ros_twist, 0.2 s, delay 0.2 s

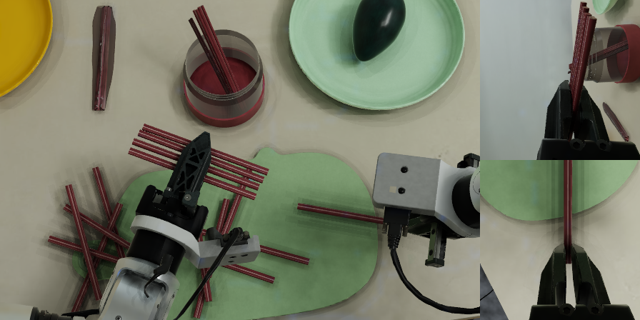R 263 -181 31, 8 38 -92, 98 -19 1, 5. L 323 28 102, 93 -36 -1, 3 12 -99, 3. Camera 26 -20 833, 36 2 -93, 0 -100 -2

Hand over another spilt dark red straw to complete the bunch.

right_twist: {linear: {x: 0.132, y: 0.198, z: 0.103}, angular: {x: 0.03, y: 0.03, z: -0.28}}
right_gripper: {position: 0.000}
left_twist: {linear: {x: 0.000, y: 0.000, z: 0.000}, angular: {x: 0.00, y: 0.00, z: 0.00}}
left_gripper: {position: 0.000}
